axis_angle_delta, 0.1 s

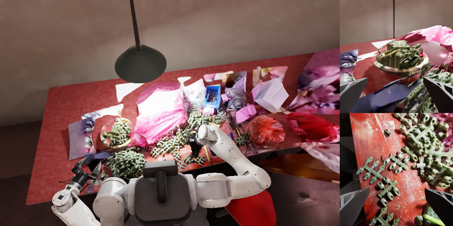R 301 -175 110, -1 37 -93, 100 -5 -3, 80. L 257 404 154, 89 -38 -27, -40 -92 -1, 80. Camera -137 -22 1260, 53 -4 -85, -7 -100 0

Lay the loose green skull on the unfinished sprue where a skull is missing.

right position: 0.2 7.1 -0.8; rotation: -0.41 -0.15 0.90 20.6; gripper: 7.4
